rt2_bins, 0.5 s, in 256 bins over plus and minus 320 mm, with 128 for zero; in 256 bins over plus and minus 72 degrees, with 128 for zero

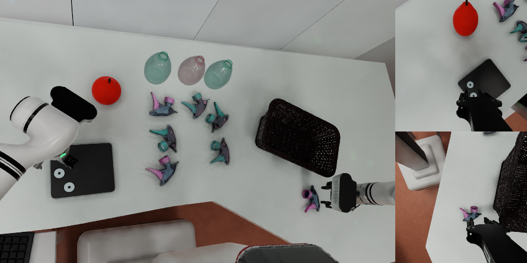R 146 -514 89, 3 -14 -99, 97 -25 6, 40. L 303 275 53, 0 0 -100, -57 -82 0, 32. Camera 158 207 861, 24 -35 -91, -10 -94 34

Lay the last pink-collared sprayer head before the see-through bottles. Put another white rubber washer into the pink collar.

0 130 135 113 129 127 128 88 132 125 118 128 128 128 123
